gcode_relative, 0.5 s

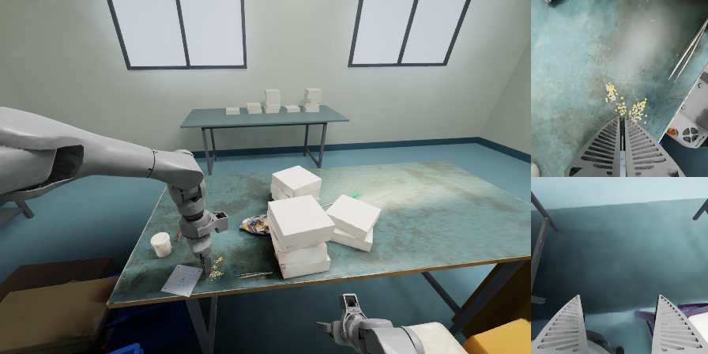R 438 -224 -193, 50 1 -87, 1 -100 0, 119. L 519 228 16, 0 0 -100, -82 -57 0, 4. Base. Camera 44 27 655, 86 0 -50, 0 -100 0

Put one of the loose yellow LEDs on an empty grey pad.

T1 G91 G1 X0.0 Y0.0 Z0.0 A0.0 B0.0 C0.0 S119.3
T2 G91 G1 X-1.1 Y0.9 Z-2.0 A0.1 B0.1 C-0.3 S5.3
